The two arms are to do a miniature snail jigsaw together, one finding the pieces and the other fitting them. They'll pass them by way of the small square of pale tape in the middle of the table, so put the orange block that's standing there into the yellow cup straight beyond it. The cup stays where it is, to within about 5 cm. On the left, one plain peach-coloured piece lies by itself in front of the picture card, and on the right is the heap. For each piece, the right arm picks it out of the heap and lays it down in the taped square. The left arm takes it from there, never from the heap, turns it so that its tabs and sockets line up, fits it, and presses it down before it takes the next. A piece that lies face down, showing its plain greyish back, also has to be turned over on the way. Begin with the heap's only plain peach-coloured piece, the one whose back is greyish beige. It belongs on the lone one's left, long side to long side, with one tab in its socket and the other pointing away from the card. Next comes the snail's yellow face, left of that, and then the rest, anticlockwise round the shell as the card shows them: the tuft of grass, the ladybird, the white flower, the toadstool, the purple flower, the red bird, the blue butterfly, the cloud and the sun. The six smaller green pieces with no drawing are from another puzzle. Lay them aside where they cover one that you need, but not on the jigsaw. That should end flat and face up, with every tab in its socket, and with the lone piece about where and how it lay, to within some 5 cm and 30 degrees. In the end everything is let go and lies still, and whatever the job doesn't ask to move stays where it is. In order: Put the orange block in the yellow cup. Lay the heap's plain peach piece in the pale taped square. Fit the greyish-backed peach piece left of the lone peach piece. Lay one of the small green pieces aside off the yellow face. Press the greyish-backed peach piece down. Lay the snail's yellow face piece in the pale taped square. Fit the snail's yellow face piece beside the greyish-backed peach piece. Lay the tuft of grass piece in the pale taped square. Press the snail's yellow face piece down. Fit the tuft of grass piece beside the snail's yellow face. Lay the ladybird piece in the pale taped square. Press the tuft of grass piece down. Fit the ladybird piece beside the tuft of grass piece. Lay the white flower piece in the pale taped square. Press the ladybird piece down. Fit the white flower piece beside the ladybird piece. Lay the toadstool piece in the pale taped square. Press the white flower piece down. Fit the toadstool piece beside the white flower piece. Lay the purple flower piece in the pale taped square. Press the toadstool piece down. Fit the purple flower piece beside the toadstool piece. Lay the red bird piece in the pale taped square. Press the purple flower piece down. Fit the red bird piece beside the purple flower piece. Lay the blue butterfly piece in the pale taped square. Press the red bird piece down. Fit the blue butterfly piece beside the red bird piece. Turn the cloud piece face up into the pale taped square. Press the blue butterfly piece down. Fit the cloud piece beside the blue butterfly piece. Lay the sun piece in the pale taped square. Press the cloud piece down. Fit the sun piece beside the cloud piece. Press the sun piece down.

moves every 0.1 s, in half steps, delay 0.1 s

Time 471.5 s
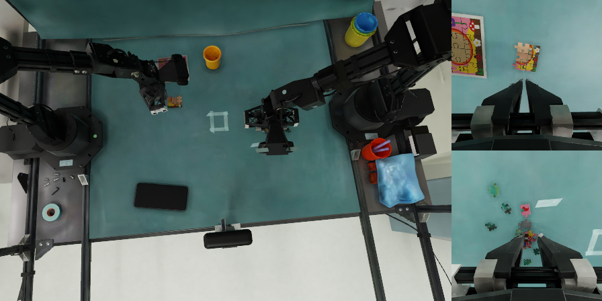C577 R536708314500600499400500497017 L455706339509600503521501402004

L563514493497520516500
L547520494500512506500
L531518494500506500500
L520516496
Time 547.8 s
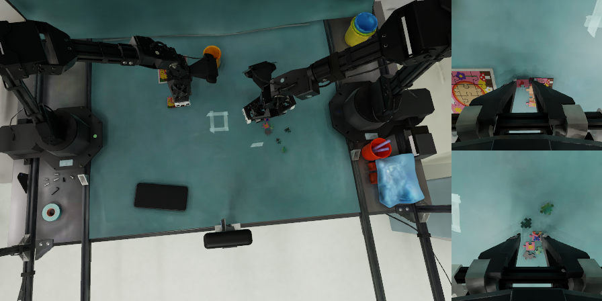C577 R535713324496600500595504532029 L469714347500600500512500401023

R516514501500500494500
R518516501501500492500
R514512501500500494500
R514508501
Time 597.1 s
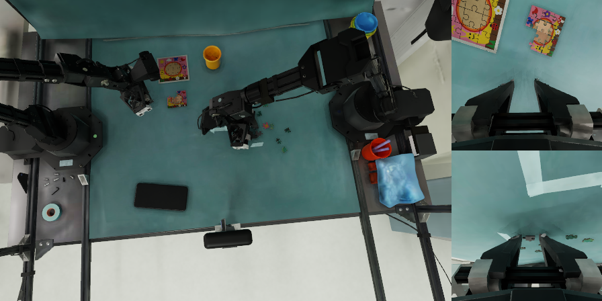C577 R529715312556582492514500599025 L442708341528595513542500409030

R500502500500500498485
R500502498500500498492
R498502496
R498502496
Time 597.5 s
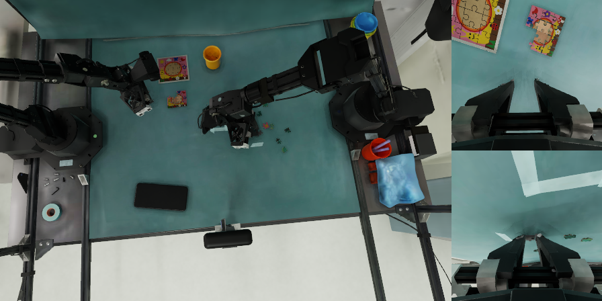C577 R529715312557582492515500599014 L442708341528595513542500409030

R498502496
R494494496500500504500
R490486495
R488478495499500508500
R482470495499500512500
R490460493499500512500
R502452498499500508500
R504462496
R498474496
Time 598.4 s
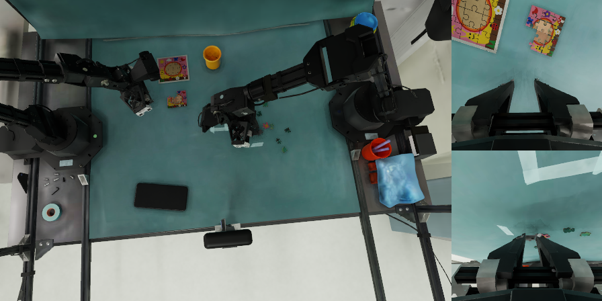C577 R530711312555583491515501599014 L442708341528595513542500409030

R496482496
R494482498
R494482498
R494486498
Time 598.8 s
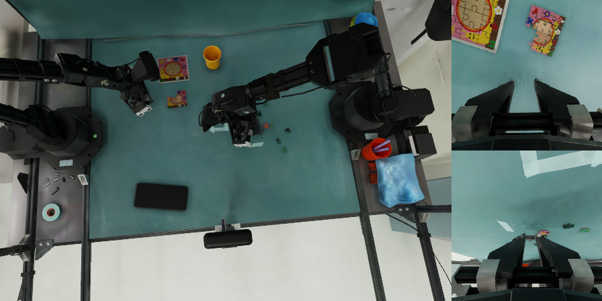C577 R530710312554584491515501599014 L442708341528595513542500409030

R496492496
R496498498
R496498498
hold
R498498498
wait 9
R500490500
R498480500
R488458503
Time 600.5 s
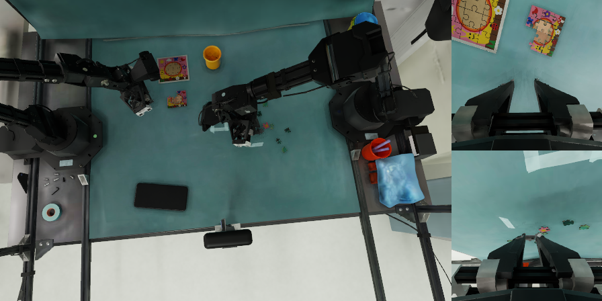C577 R529708312553584491515501599014 L442708341528595513542500409030

R477444506500502502500
R471456508499500518500
R473474512498498532500
R473488514499496542500
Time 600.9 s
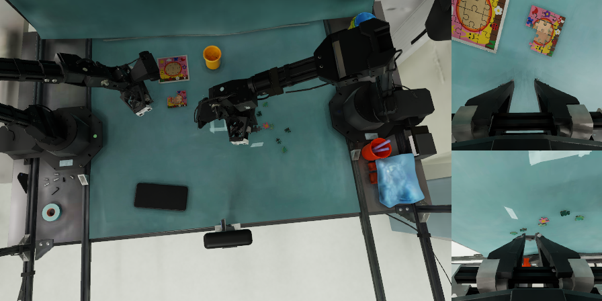C577 R526700312548587491514503599014 L442708341528595513542500409030

R481498517501496542500
R481502517501496542500
R481504517503496542500
R479506516503496542500
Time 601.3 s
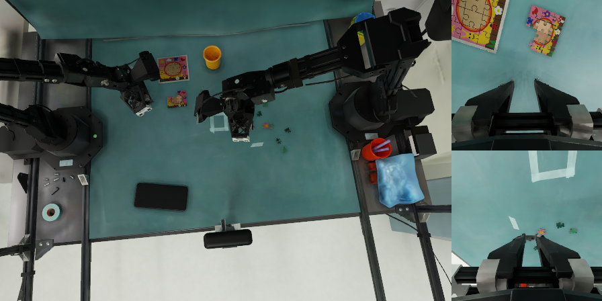C577 R520699313520598492510506599014 L442708341528595513542500409030

R479508514503494542500
R481510515505494540500
R479510514505496542500
R479510512507496543500
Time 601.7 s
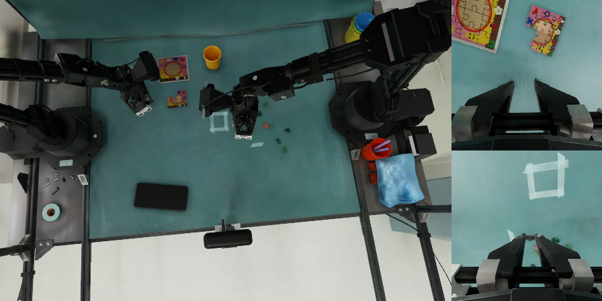C577 R516698315496600494507507600014 L442708341528595513542500409030

R479510512507496543500
R479512510505496542500
R481514509501496540500
R479514508501496542500
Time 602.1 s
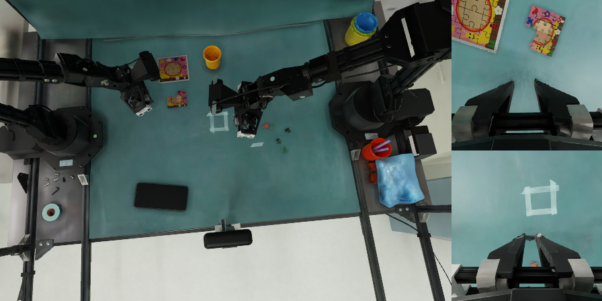C577 R511698316466594496502505600014 L442708341528595513542500409030

R479514510501498542500
R479514512501498542500
R481514513501496542500
R481514515501496542500
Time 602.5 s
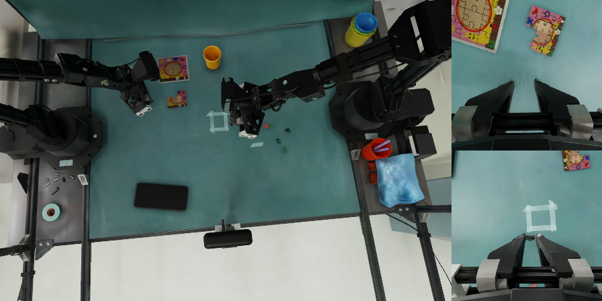C577 R507699317445583494499506600014 L442708341528595513542500409030

R481514519501500542500
R480518521501502542500
R483524519503500540500
R485528519503500538500
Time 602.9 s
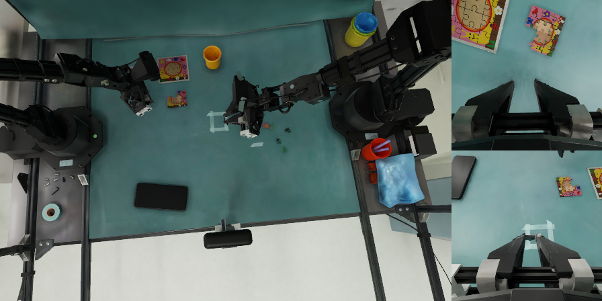C577 R502697318424564493496505600014 L442708341528595513542500409030

R487528519503500538500
R482532523505502535500
R480538523506502531500
R482550523503504516500
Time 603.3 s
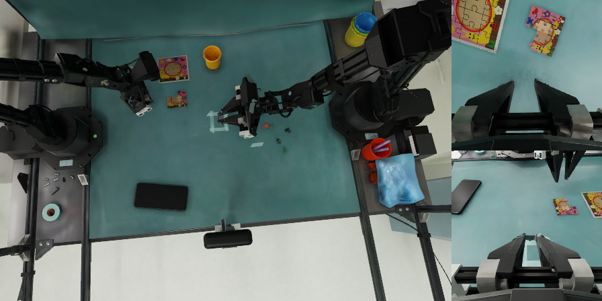C577 R497699319409541493494502600014 L442708341528595513542500409030

R486558523502504504500
R491552517
R497544514
R503534510
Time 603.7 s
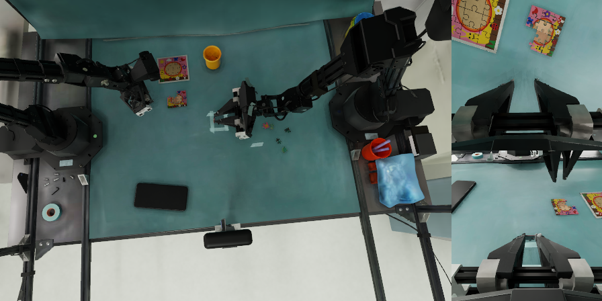C577 R495705320408538495495502600014 L442708341528595513542500409030

R505528512
R503524510
R505524510502502496500
R505526510
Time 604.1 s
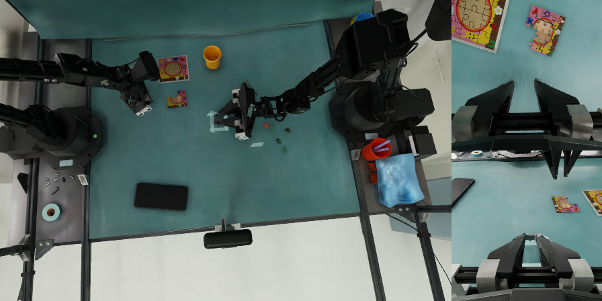C577 R495707320408538494495502600014 L442708341528595513542500409030

R505524510
R507526511502502494500
R507524511
R505524510
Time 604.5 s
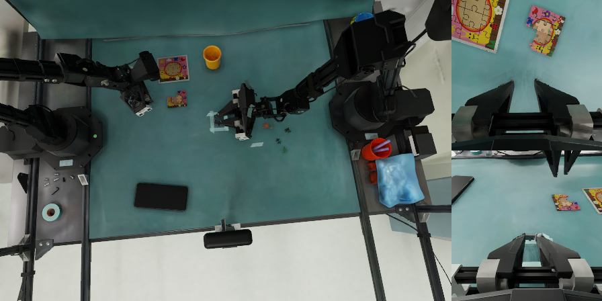C577 R495708321408539495495501600014 L442708341528595513542500409030

R507522511
R505518508
R505518510
R505518508
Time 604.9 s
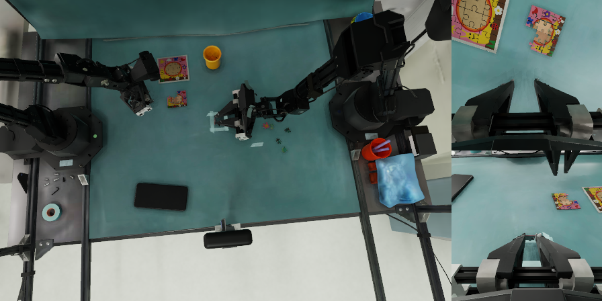C577 R495709321408540495495501600014 L442708341528595513542500409030

R503514508
R504508506
R502504504
R502504504
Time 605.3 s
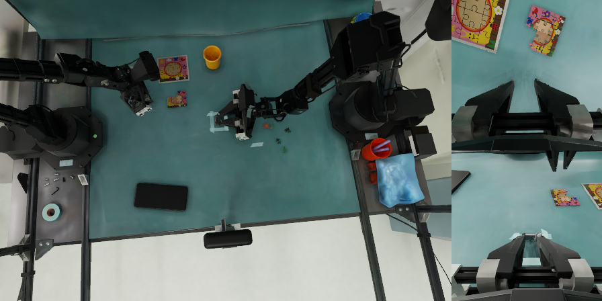C577 R496711322409541496495500600014 L442708341528595513542500409030

hold
hold
hold
hold
R500500500500500500514
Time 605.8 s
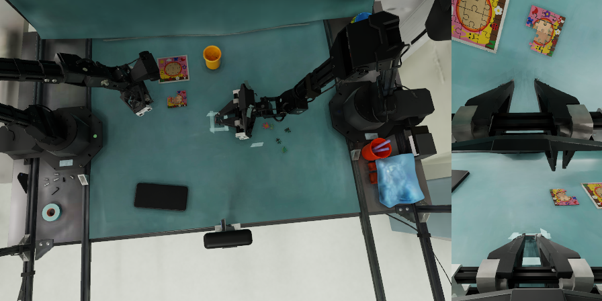C577 R496711322409541496496500600014 L442708341528595513542500409030

R500500498500500500514
R500498498498500500509
R502500500
hold
